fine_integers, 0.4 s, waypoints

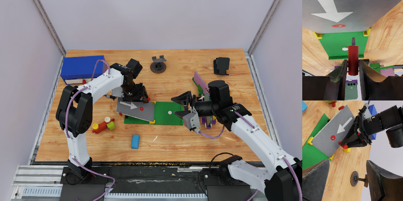R 222 -77 230, 7 94 -33, 50 25 83, 59. L 335 49 103, 7 -23 -97, 100 -3 8, 16. Camera -196 -4 958, 52 2 -85, 1 -100 -2
22176,-7730,22975,-6794,-22814,-16539,5890,33479,4866,10260,21022,20222,-1663,1552

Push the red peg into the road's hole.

22177,-7725,22974,-6796,-22812,-16531,5974,31767,5394,9009,21244,20805,-2381,0
